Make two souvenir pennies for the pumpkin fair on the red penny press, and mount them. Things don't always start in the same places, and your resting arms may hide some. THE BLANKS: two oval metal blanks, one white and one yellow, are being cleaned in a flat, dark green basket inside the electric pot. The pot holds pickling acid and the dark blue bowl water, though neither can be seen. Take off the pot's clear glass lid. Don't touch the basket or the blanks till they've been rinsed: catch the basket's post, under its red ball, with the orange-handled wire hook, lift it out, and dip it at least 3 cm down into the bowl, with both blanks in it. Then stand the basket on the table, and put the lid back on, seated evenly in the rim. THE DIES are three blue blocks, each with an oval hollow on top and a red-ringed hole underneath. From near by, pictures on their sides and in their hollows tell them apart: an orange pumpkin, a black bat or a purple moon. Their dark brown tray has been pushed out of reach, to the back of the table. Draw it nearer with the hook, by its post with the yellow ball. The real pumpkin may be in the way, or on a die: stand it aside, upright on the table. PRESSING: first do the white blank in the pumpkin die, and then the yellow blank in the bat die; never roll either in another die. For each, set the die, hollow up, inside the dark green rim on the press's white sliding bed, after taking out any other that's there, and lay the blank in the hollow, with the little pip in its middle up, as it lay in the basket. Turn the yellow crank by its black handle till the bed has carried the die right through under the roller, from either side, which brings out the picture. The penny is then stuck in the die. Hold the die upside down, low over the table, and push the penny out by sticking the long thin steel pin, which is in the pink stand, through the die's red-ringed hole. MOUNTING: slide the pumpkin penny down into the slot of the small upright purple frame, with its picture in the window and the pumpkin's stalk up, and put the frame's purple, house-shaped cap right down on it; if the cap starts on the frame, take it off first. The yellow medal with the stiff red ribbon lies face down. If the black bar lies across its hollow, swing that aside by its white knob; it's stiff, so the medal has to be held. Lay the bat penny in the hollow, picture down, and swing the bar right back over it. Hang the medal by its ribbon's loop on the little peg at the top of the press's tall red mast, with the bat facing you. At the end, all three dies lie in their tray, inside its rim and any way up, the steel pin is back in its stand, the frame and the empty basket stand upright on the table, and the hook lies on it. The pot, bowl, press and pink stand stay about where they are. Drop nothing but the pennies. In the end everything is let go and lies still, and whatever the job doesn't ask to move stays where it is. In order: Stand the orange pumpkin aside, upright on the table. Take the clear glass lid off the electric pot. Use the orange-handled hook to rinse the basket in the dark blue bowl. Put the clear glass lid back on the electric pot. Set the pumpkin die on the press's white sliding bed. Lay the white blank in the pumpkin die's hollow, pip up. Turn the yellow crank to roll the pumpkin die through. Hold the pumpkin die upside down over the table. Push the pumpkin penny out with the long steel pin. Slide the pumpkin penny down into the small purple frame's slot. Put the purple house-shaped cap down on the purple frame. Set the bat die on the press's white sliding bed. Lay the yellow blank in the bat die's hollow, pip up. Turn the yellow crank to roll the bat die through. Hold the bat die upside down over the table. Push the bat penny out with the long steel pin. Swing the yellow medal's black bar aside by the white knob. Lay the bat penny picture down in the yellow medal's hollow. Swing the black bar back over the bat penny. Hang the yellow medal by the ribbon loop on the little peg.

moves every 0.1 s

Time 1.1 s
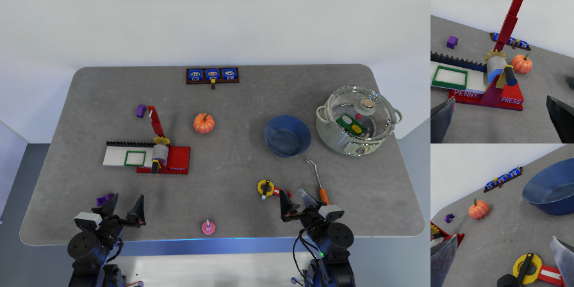C562 R557693313464520591581555520089 L438688307527523594591463483088

R490502511499498497500
R481505522497496493500
R478501530500496491500
R487492523504498494500
R486491523504498494500
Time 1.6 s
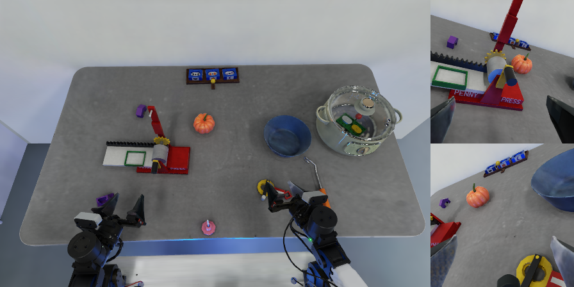C562 R548697321460529587584549523089 L438688307527523594591463483088

R481496526501496492500
R477499530500495491500
R485497521501497494500
R485498521501497494500
R480501526499496493500
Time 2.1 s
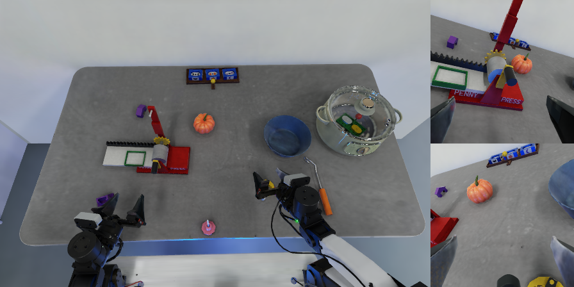C562 R539699332457537583588540528089 L438688307527523594591463483088

R476502530498495491500
R485501520500497494500
R485503519499497493500
R480505524498496492500
R476505529497495491500
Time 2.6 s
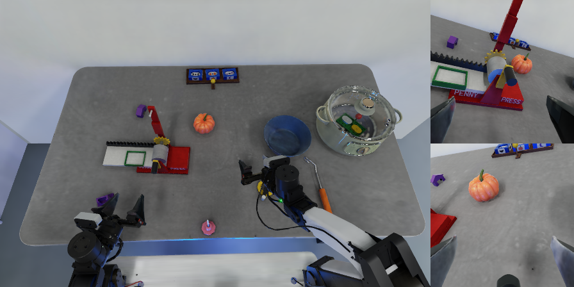C562 R528700343456544578589530533089 L438688307527523594591463483088

R485506519498497493500
R485507518498496493500
R481507524497496491500
R476507528496495490500
R485507517497496493500
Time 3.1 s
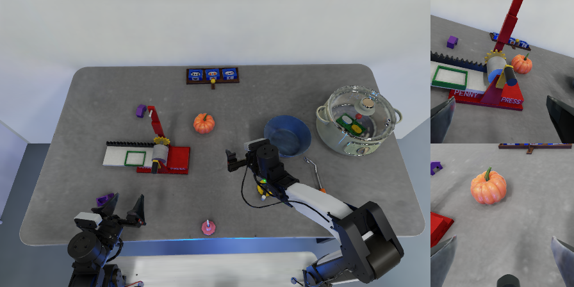C562 R519702354456552574590521539089 L438688307527523594591463483088

R486509517497496493500
R481509523496495492500
R476508528496494490500
R484508517497496493500
R484509516497496492500
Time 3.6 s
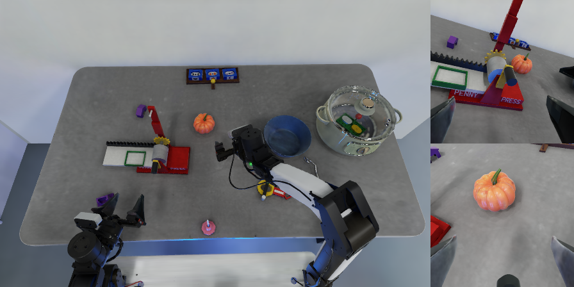C562 R510704364457559568589513544089 L438688307527523594591463483088

R481510523496496491500
R478510525496495491500
R486510516496497493500
R488509513497497493500
R489508514497497494500
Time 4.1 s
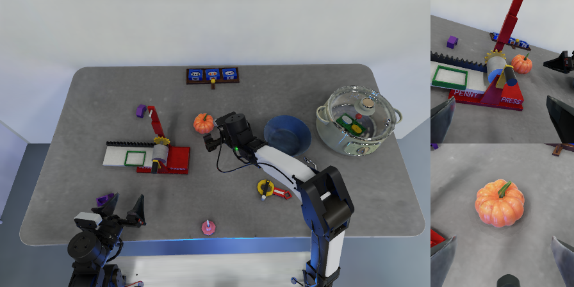C562 R501706373459566564587506549089 L438688307527523594591463483088

R489509513497497494500
R491509510497498495500
R492508507498498496500
R494507506498498496500
R495506506499499497500
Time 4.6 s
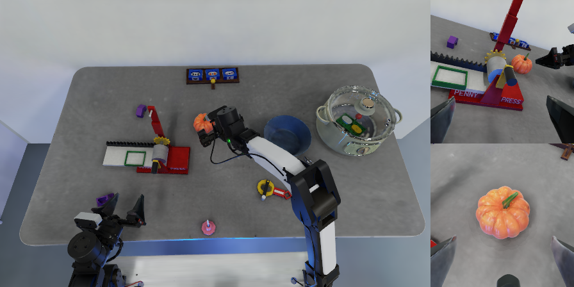C562 R497707378461569561585502552089 L438688307527523594591463483088

R495506505499499497500
R495507505498499497500
R495507505498499497500
R497507503
R499506501
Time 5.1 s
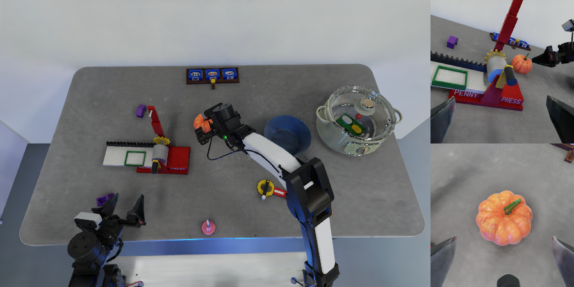C562 R495708380462571559585501553089 L438688307527523594591463483088

R499505501
R500505501
R500505500
R500505500
R500504500
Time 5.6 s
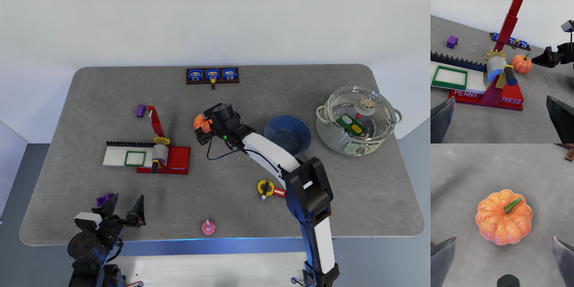C562 R495709380462571559585500553089 L438688307527523594591463483088

R500502500
hold
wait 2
R496509507
R493518514
R492523517
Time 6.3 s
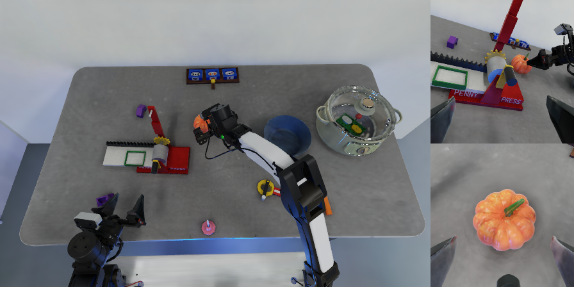C562 R493714383463572559585500553089 L438688307527523594591463483088

R492519516
R495509512
R496508510
R496508510
R497510509
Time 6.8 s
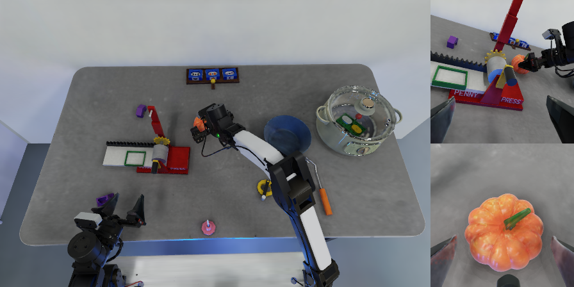C562 R491720388463572559585500553089 L438688307527523594591463483088

R499506505
R499504505
R498504506
R498506506
R498506506
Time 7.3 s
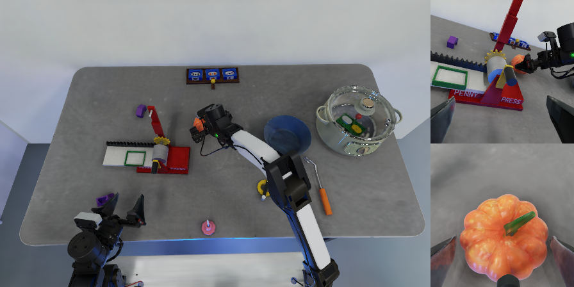C562 R489723390463572559585500553089 L438688307527523594591463483088

R498505506
R499505505
R500503503500500500460
R501501502500500500460
R501500501500500500460
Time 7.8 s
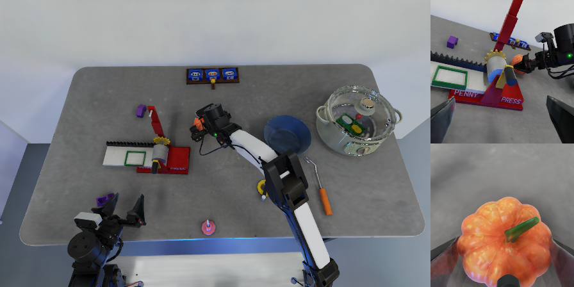C562 R489724391463572559585500553081 L438688307527523594591463483088

R501501501500500500460
R501501501500500500460
hold
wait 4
R507485503500501500490
R513470505500502500490
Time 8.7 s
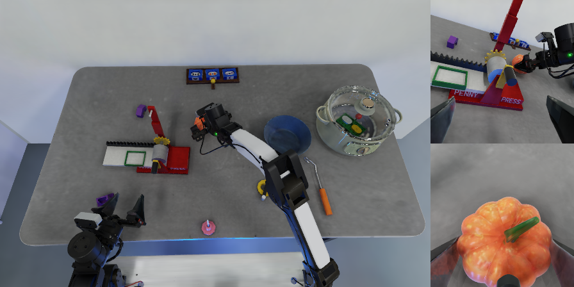C562 R490723392464572559585499553081 L438688307527523594591463483088

R524473509501505501490
R532482513501506501490
R536496513500507500490
R536499512499507500490
R534496512500507501490
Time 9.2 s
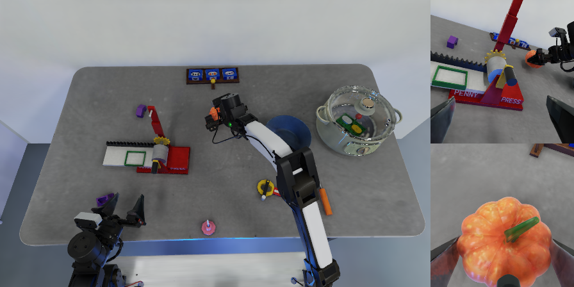C562 R506718399471572563590499543081 L438688307527523594591463483088

R534494513501507501490
R534495513501507501490
R534494513501507501490
R534494513501507501490
R534494514501507501490
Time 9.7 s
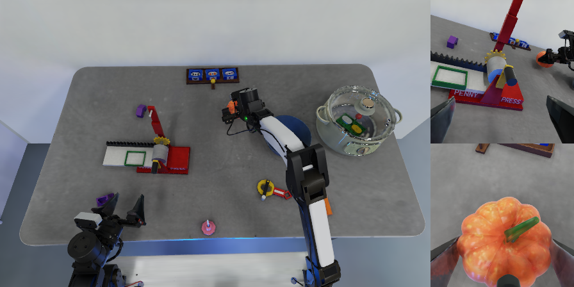C562 R523718406478572566595499533081 L438688307527523594591463483088

R534493515501507501490
R534496514500506501490
R534501512499506501490
R534502512499507501490
R531501511500506501490
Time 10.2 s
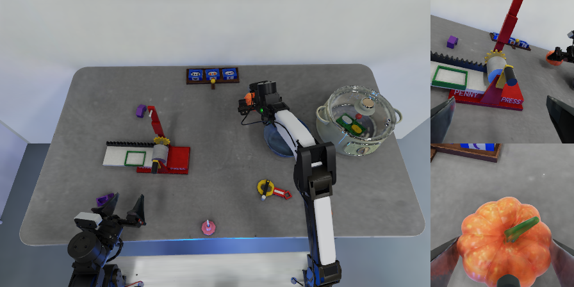C562 R541717413486571569598499522081 L438688307527523594591463483088

R519500507500504501490
R514504505500503501490
R511507505500503501490
R513508506500503501490
R512505506
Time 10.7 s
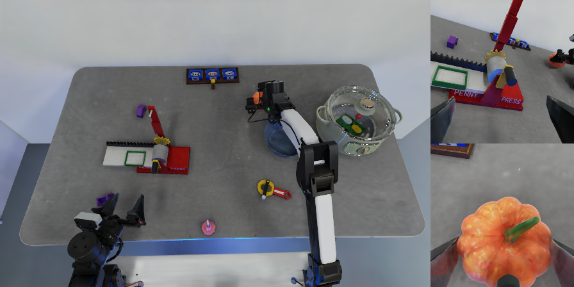C562 R549720416489572569599499516081 L438688307527523594591463483088

R509502505501502501490
R503500503
R498502502
R498504501
R498506501
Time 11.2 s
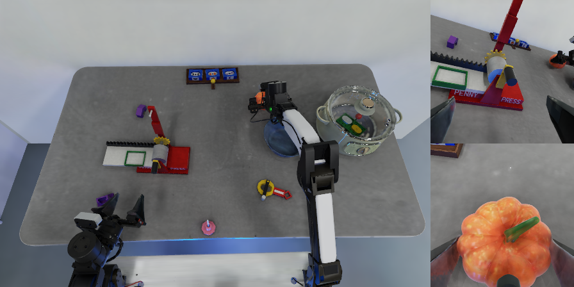C562 R551722417490571569599499515081 L438688307527523594591463483088

R498507500
R498508500
R498505500
R498502500500500501514
R499501500500500501508
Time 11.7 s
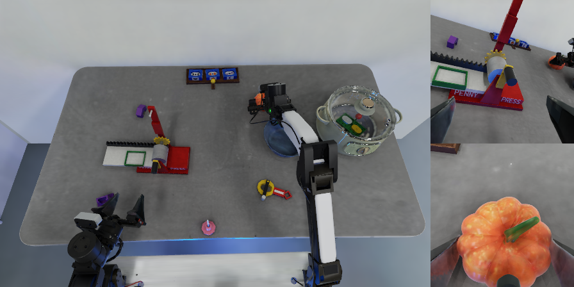C562 R551724418490571569599499515084 L438688307527523594591463483088

R498501500500500501507
hold
hold
hold
hold
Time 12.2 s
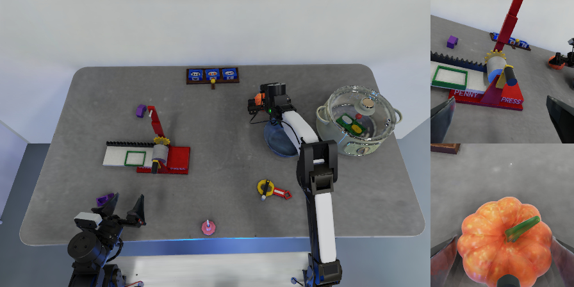C562 R550724418490571570599500515087 L438688307527523594591463483088

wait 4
R501480491
R502459482
R510446477501502500500
R517447475502503500500
R530462469500506499500
